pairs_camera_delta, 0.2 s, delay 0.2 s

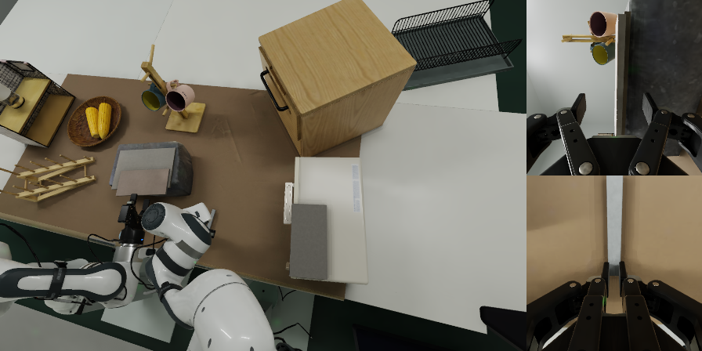R -216 216 923, 16 34 93, 96 17 -23, 14. L -441 81 886, 3 -94 35, 15 35 93, 70. Camera 921, -15 -34 -93

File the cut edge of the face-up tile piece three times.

R: position x=-8 y=-15 z=-40 rotation rx=+0.2 ry=-0.5 rz=+0.6 grip=-14 | L: position x=-7 y=+11 z=-23 rotation rx=-13.2 ry=+11.9 rz=-4.5 grip=+1
